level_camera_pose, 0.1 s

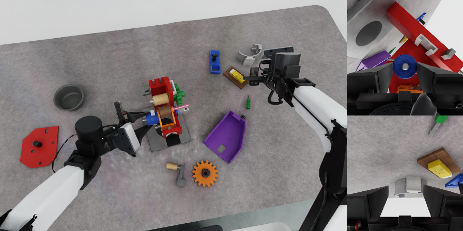R 312 685 450, 0 72 69, -100 1 -1, 55. L -77 629 250, 74 34 58, -18 -72 66, 38. Camera 748, 0 92 39, 100 0 0
R578671363500572569400501499055 L481657313574534558482428566038

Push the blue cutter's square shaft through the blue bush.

R578671363500572569400501499056 L483657313574534558481428566000
